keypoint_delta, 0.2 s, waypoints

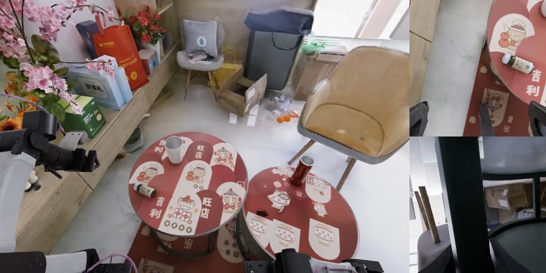R 653 1119 245, 7 28 96, -100 -5 9, 26. L -408 522 365, 1 91 42, 100 -1 -1, 90. Camera 813, 1 72 69, 100 -1 0

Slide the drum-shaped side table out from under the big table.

R501498497472506501525505497 L500500500
